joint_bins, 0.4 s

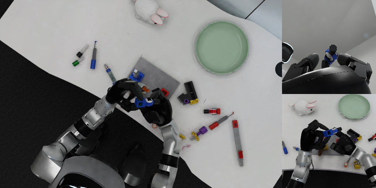R joints -24 -15 17 24 77 29 31, 305 -31 212, -9 38 92, 84 52 -13, 37, tips -11 51 135, -12 97 133, -47 33 64. L joints -11 2 -14 1 -10 -21 2, 292 6 248, -2 -92 39, 79 23 56, 20, tips 5 67 124, 7 95 130, 44 39 55. Camera 242 -26 1392, 6 4 -100, 50 -87 0

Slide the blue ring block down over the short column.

121 128 127 121 135 140 118 94 128 128 128 128 128 128 128 128 128 128 128 128 128 128 128 128 0 128 128 128 128 128 128 128 128 128
